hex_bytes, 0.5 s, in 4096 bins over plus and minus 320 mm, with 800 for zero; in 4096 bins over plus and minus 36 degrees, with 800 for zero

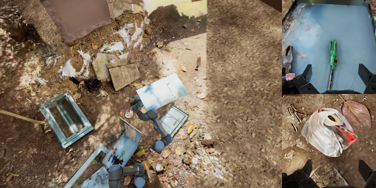R -149 2410 816, -33 90 -29, -65 0 76, 87. L -313 2345 15, 28 75 60, 89 4 -46, 87. Camera 2518, 0 91 41, 100 0 0

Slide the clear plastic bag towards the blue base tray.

7D380286B80580B7F9000800800800800800800000
